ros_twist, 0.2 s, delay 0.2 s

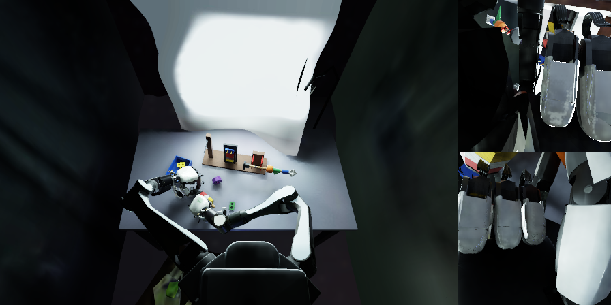R 249 189 15, -26 23 -94, -67 -75 0, 13, tips 43 96 71, 45 55 76, 22 79 11, 36 77 -2, 48 76 -19. L 362 249 24, -40 -49 -77, 75 -66 3, 24, tips 19 -98 81, 21 -47 81, 16 -73 18, 32 -72 8, 49 -71 -4. Camera -127 50 1248, 51 3 -86, 6 -100 0

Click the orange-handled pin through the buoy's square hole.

right_twist: {linear: {x: -0.022, y: 0.020, z: 0.008}, angular: {x: -0.12, y: -0.16, z: 0.06}}
right_gripper: {position: 0.000}
right_thumb: {thumb_x: 0.000, thumb_y: 0.000, thumb_z: 0.000}
right_index: {index_x: 0.000, index_y: 0.000, index_z: 0.000}
right_middle: {middle_x: 0.000, middle_y: 0.000, middle_z: 0.000}
right_ring: {ring_x: 0.000, ring_y: 0.000, ring_z: 0.000}
right_little: {little_x: 0.000, little_y: 0.000, little_z: 0.000}
left_twist: {linear: {x: 0.000, y: 0.000, z: 0.000}, angular: {x: 0.00, y: 0.00, z: 0.00}}
left_gripper: {position: 0.010}
left_thumb: {thumb_x: 0.000, thumb_y: 0.000, thumb_z: 0.000}
left_index: {index_x: 0.000, index_y: 0.000, index_z: 0.000}
left_middle: {middle_x: 0.000, middle_y: 0.000, middle_z: 0.000}
left_ring: {ring_x: 0.000, ring_y: 0.000, ring_z: 0.000}
left_little: {little_x: 0.000, little_y: 0.000, little_z: 0.000}
